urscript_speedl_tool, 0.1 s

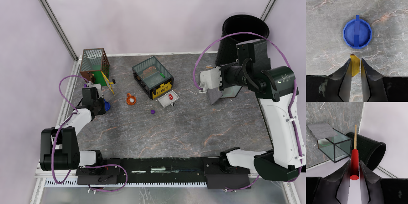R 236 548 443, -33 69 65, -16 -72 68, 14. L -321 892 477, -6 78 62, 100 0 9, 14. Camera 949, -4 86 50, 100 4 0

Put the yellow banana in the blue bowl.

speedl(in_tool([0.000, 0.000, 0.000, 0.00, 0.00, 0.00]), a=5) # right
rq_move(255) # right
speedl(in_tool([0.004, -0.001, -0.002, -0.03, 0.01, 0.02]), a=5) # left
rq_move(255) # left
